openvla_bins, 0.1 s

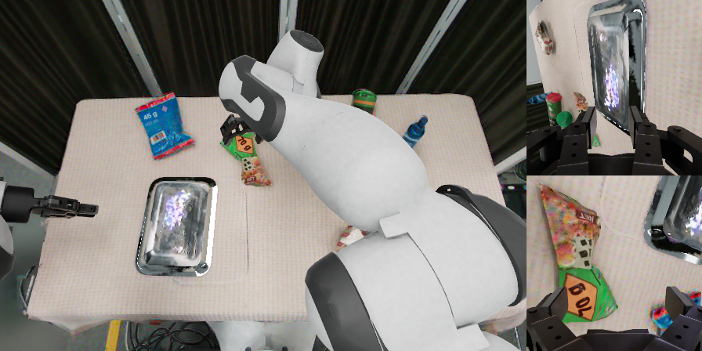R -53 -88 876, -40 48 78, -85 11 -51, 85. L -402 81 783, 82 15 55, -57 27 78, 30. Camera 879, 1 -39 -92

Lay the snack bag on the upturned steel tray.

128 128 128 128 128 127 255 128 128 128 128 128 128 91
